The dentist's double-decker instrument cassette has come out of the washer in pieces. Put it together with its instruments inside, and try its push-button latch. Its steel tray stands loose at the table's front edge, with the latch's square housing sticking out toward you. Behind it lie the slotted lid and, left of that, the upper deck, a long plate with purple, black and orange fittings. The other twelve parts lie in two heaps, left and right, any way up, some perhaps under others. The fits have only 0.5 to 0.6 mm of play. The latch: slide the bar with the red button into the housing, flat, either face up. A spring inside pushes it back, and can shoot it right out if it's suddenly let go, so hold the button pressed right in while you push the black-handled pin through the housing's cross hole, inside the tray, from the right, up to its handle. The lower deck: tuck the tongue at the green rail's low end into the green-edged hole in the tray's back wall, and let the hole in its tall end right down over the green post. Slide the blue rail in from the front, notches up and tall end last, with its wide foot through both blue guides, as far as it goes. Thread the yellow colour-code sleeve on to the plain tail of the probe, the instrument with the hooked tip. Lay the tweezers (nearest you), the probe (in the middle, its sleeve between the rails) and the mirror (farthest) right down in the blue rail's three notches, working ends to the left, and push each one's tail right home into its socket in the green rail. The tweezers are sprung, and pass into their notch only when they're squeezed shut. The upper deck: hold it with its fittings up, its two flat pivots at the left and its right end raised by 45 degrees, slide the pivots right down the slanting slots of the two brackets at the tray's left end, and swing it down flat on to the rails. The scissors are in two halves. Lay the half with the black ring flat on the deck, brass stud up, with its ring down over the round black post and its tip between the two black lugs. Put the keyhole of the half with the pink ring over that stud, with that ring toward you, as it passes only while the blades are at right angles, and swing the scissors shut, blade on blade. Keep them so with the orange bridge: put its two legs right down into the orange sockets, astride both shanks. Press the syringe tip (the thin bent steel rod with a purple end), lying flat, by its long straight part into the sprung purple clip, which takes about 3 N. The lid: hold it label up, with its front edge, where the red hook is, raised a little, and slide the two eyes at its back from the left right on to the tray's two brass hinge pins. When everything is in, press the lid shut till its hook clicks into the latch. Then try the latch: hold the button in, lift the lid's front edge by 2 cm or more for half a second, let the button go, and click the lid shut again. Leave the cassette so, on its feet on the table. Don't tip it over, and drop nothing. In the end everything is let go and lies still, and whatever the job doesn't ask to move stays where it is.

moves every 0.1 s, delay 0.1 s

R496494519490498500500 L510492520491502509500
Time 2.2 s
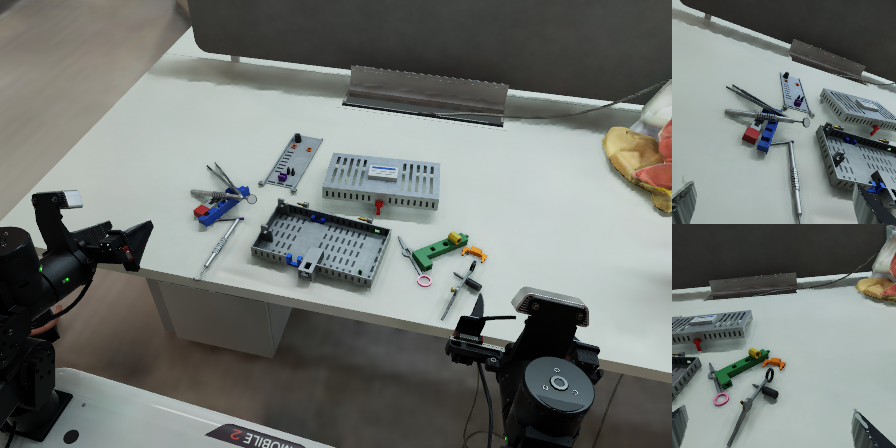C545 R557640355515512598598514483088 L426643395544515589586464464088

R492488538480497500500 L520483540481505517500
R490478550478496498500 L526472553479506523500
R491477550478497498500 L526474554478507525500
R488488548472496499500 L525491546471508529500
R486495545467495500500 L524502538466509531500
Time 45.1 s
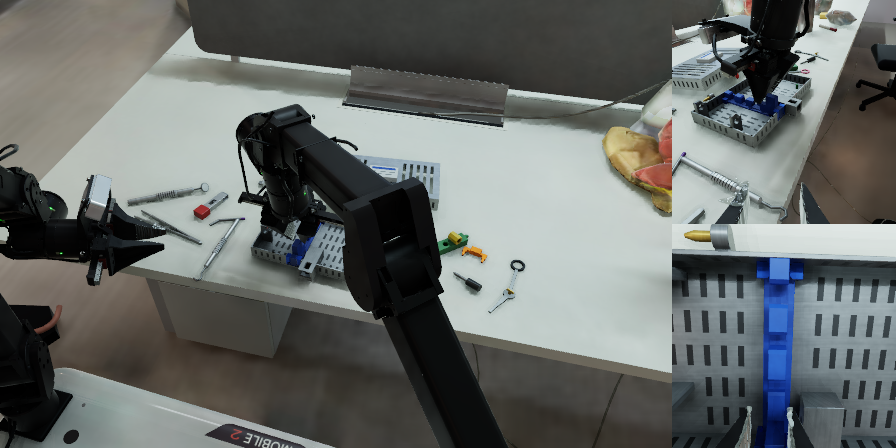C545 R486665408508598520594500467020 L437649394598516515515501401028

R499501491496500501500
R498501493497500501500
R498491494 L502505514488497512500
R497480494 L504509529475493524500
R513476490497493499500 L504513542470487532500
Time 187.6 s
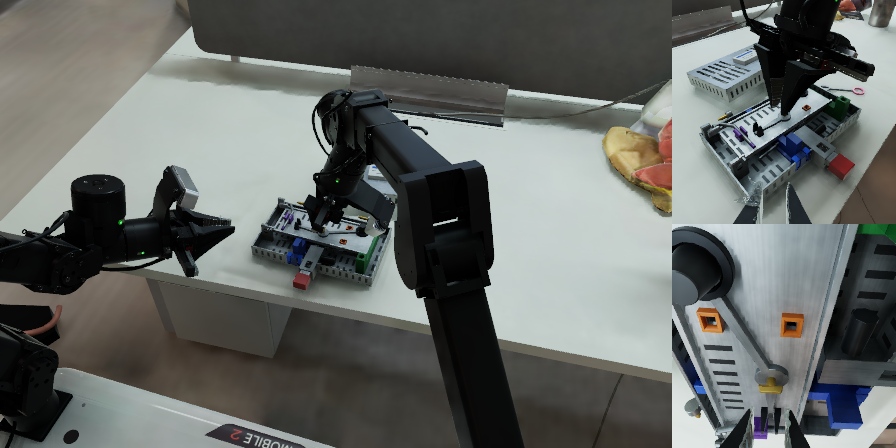C545 R494660414469594512473504404017 L463646398585526546548501412013

R529498489514461489500
R528504490515456487500
R528503493516455487500
R528501493515454487500
R529501493514454487500
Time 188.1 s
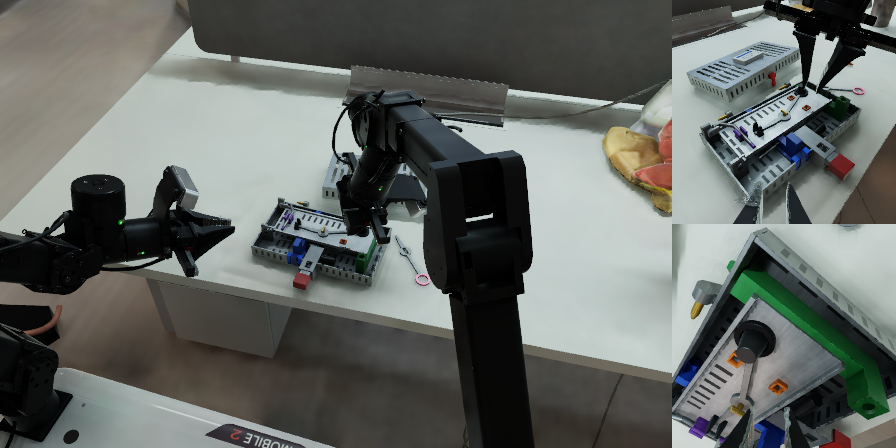C545 R508660408476596513534521408017 L463646398585526546548501412013

R529502493512453486500
R529503493512453486500
R528503492511453486500
R528502492510453486500
R528502492509453486500
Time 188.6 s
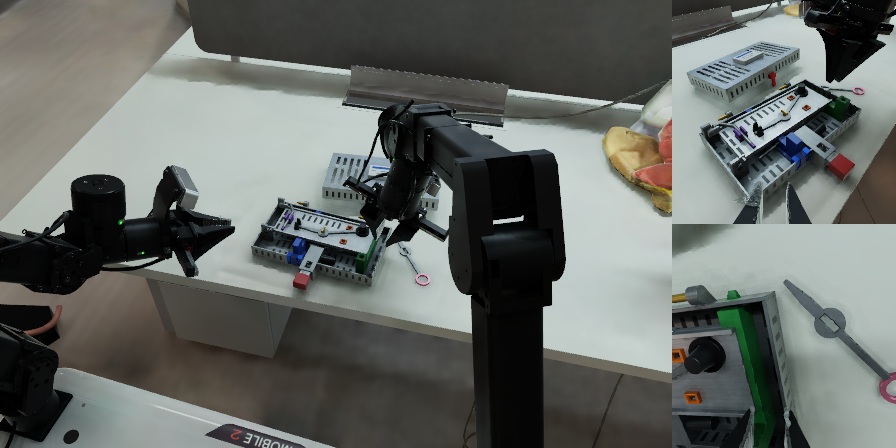C545 R521662403485598515588520457017 L463646398585526546548501412013

R529502492507453486500
R529502492506453486500
R529503492505453486500
R517501496504469491500
R507499500502485496500
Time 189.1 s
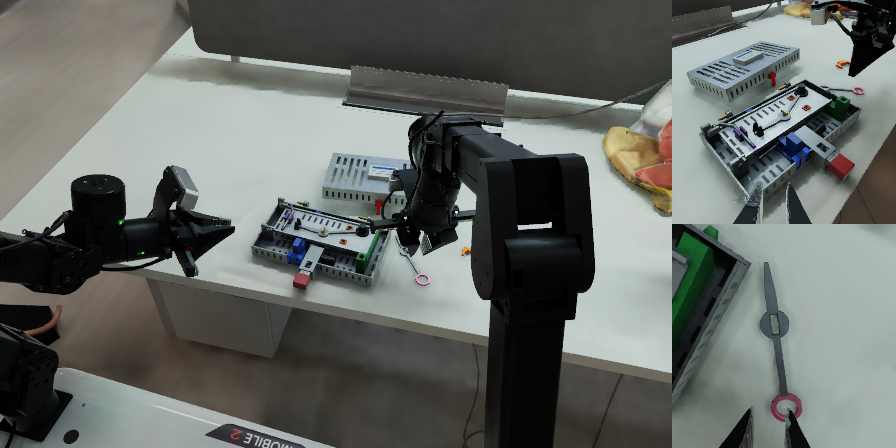C545 R534663398494599515597502524017 L463646398585526546548501412013

R500498502502495499500
R500498502
R500499502
hold
hold
